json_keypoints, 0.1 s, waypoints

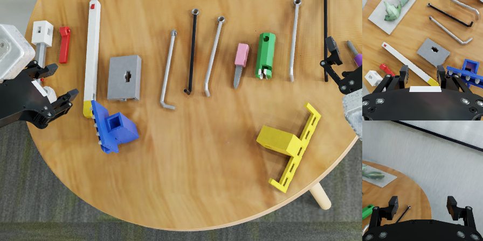R 585 -224 141, 95 29 -9, 30 -91 29, 70. L 536 172 129, 58 -25 -78, -69 -66 -30, 39. Camera 309 -208 715, 28 31 -91, 10 -95 -29
{"right": {"points": [470.3, -258.9, 151.9, 571.0, -183.3, 128.3, 598.3, -264.6, 154.2]}, "left": {"points": [467.0, 202.5, 221.8, 516.1, 153.1, 119.7, 556.7, 191.9, 137.5]}}

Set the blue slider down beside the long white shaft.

{"left": {"points": [475.4, 183.2, 230.8, 507.4, 138.4, 120.3, 552.0, 171.9, 134.7]}}
